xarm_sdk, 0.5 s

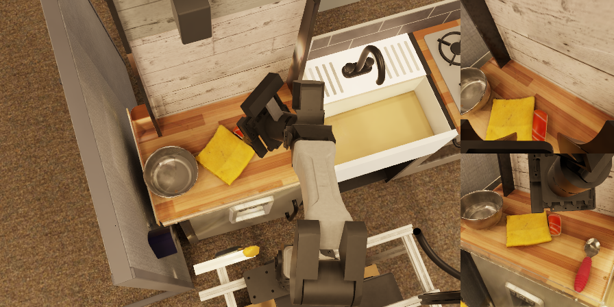R 304 -15 86, 60 46 -65, 57 -82 -6, 58. Camera -32 150 1088, 29 -9 -95, -30 -95 0
arm.set_servo_cartesian([304.3, -15.3, 86.0, -175.0, -49.0, 30.8])
arm.set_gripper_position(670)

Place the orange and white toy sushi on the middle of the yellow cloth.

arm.set_servo_cartesian([322.4, -5.2, 34.2, -176.8, -49.0, 27.1])
arm.set_gripper_position(671)
